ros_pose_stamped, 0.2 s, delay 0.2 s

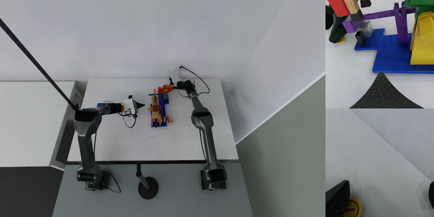R 639 -80 19, 55 61 -57, 76 -65 4, 92. L 433 82 53, 36 -84 -41, -93 -28 -24, 0. Camera -120 -36 980, 50 -1 -87, 0 -100 1
right_pose: {position: {x: 0.6394, y: -0.0798, z: 0.0192}, orientation: {x: -0.800, y: -0.382, z: -0.427, w: 0.177}}
right_gripper: {position: 0.0924}
left_pose: {position: {x: 0.4332, y: 0.0822, z: 0.0529}, orientation: {x: 0.634, y: -0.551, z: 0.488, w: 0.236}}
left_gripper: {position: 0.0000}

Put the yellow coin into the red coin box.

right_pose: {position: {x: 0.6418, y: -0.0799, z: 0.0172}, orientation: {x: -0.799, y: -0.381, z: -0.435, w: 0.167}}
right_gripper: {position: 0.0930}
left_pose: {position: {x: 0.4333, y: 0.0821, z: 0.0532}, orientation: {x: 0.634, y: -0.551, z: 0.488, w: 0.236}}
